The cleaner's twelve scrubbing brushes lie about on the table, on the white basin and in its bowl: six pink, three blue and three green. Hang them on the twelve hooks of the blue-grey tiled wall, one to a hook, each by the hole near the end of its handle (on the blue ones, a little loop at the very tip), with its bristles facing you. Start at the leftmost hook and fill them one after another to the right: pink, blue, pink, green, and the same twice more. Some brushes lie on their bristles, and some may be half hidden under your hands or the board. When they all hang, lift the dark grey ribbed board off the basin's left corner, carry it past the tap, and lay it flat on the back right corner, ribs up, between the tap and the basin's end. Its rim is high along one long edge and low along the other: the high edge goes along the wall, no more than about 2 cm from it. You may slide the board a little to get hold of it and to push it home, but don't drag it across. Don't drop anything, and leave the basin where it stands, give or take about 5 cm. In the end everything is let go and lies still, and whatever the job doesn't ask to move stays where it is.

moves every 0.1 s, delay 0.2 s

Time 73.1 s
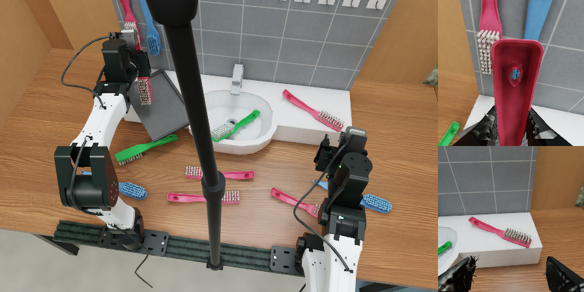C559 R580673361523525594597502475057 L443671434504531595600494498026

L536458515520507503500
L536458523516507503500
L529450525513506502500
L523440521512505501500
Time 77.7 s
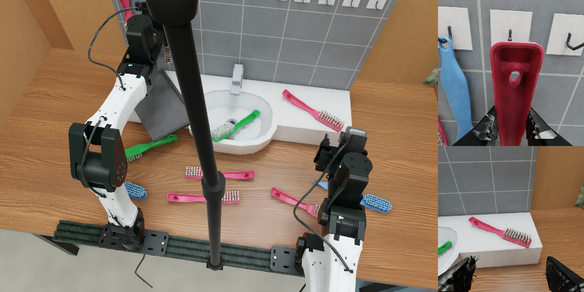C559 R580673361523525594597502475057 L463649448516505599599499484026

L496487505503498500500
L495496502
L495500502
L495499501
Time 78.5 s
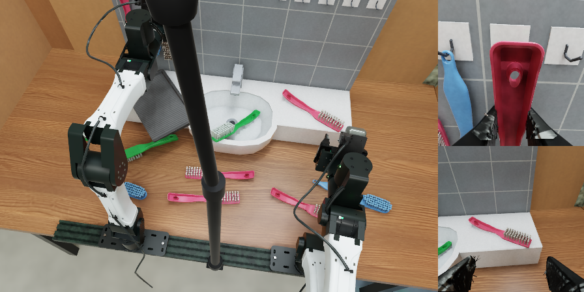C559 R580673361523525594597502475057 L463646449516505599599499484026

L497497506
L496499504
L496500502
L496500501
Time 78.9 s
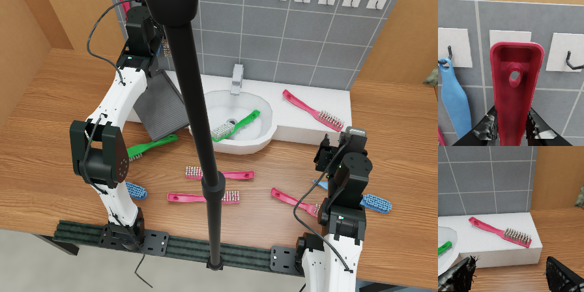C559 R580673361523525594597502475057 L464645451516504599599499484026

L496500501
L495500501
L496500501
L497500500
hold
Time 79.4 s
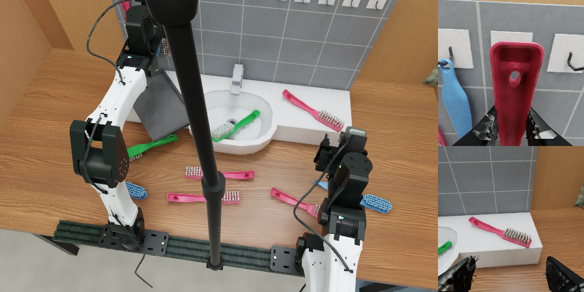C559 R580673361523525594597502475057 L463645451515504599599499485026

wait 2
L500500503500500499500
L501500506500500498500
L501501507
L501502507499500497500
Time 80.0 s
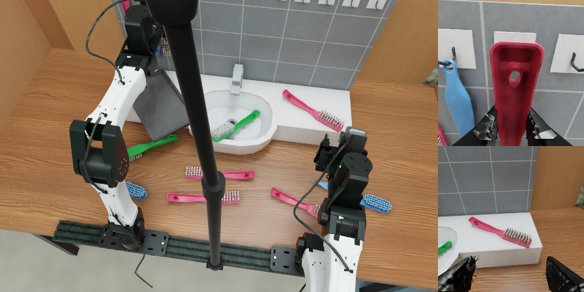C559 R580673361523525594597502475057 L463645452515504599599499485026

L501501507499500497500
L501499506500500497500
L502501507
L502503507
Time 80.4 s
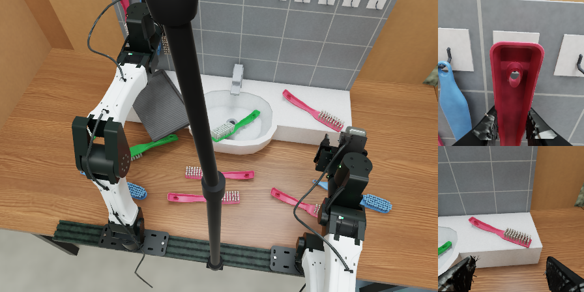C559 R580673361523525594597502475057 L463645454515504599599499485026

L501503506
L501502506
L501502507
L501502507
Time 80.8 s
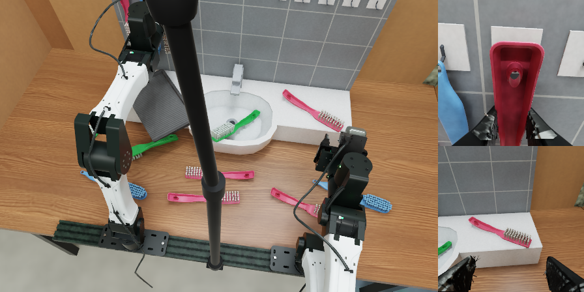C559 R580673361523525594597502475057 L463646456515505599599499485026

L502502507500500498500
L501502507
L501501506
L501501504
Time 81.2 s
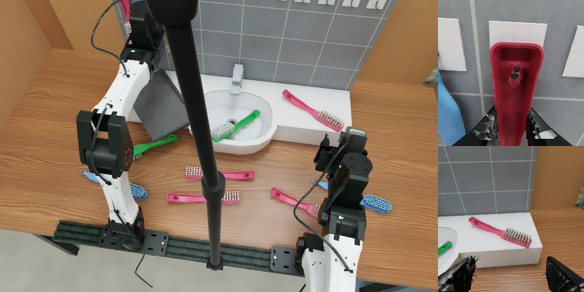C559 R580673361523525594597502475057 L464647458515505599599499485026

hold
hold
hold
hold
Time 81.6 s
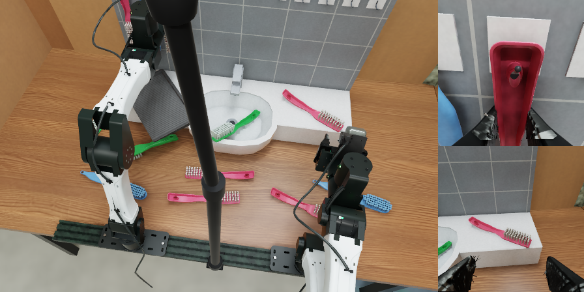C559 R580673361523525594597502475057 L464648459515505599599498485026

hold
L500499500500500499518
L500499500500500499518
L500500500500500500510
hold
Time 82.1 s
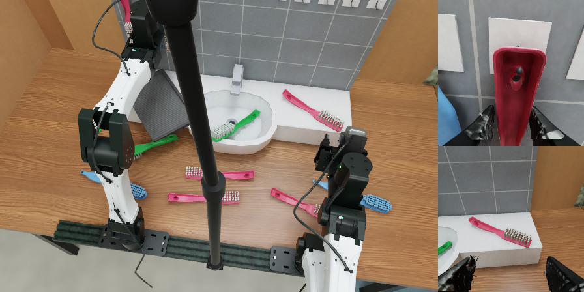C559 R580673361523525594597502475057 L464648459515505599599497485039

hold
L500502500
hold
hold
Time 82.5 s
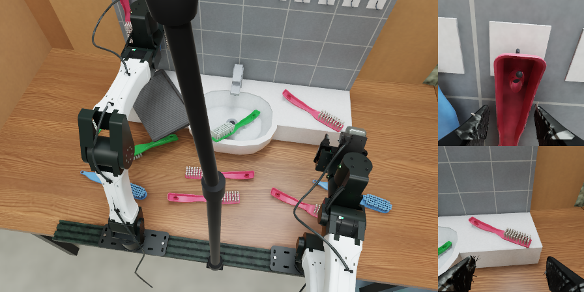C559 R580673361523525594597502475057 L464647459515505599599497485044

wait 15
L498501486
L495502472
L485500462498501500515
L477485457500501500515
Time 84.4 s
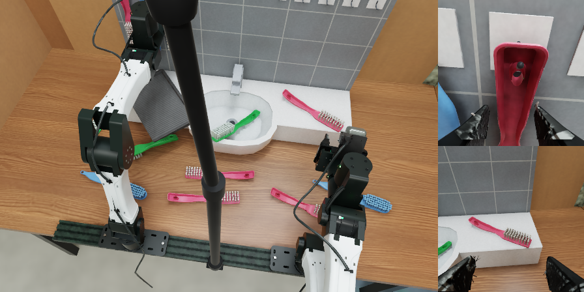C559 R580673361523525594597502475057 L464651458515507599599497485044

L471480457500502501507
L483485469500503501500
L484495476497505501500
L480504479493506502500
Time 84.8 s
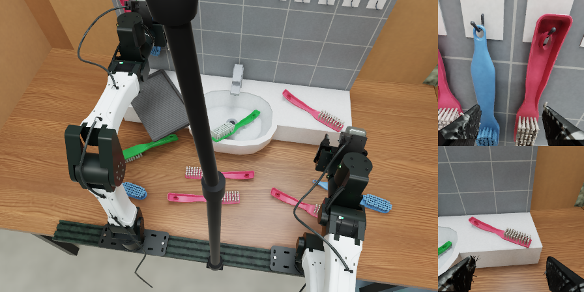C559 R580673361523525594597502475057 L454651448511511599599497489058

L470505477491506502500
L482495480497507502500
L485492479498508502500
L483497478495509502500
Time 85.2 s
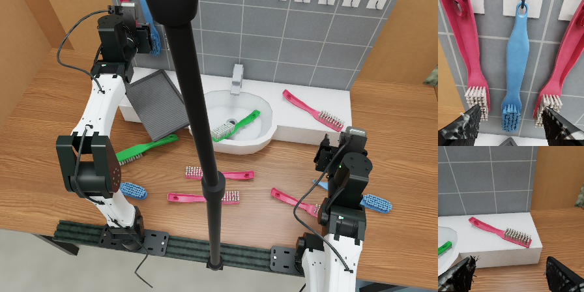C559 R580673361523525594597502475057 L443655443511522597599498490058

L474502476492508503500
L484493482497508502500
L489489485498509503500
L487491485496510504500
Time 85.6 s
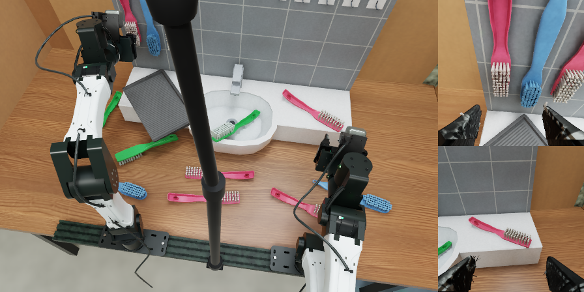C559 R580673361523525594597502475057 L433662437512535593599497488058

L479498485494509505500
L478507490492509505500
L482517495490510505500
L487519498490510505500
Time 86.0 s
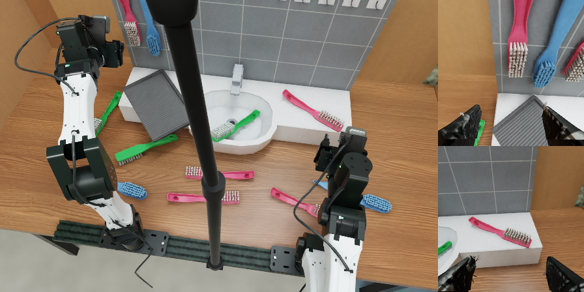C559 R580673361523525594597502475057 L424665432514545588599499485058

L488519500490510505500
L488519501490509506500
L489517502492508505500
L487520502491508505500
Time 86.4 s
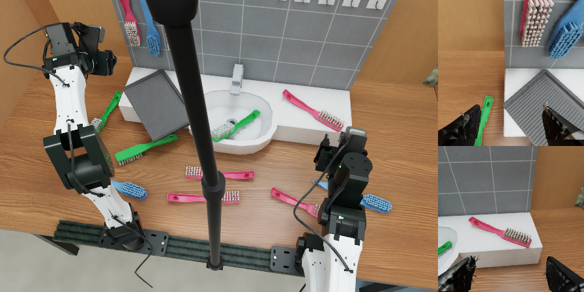C559 R580673361523525594597502475057 L417676430516562577598499480058

L485523502490508505500
L485520503491507505500
L484523503490507506500
L482524502489506507500
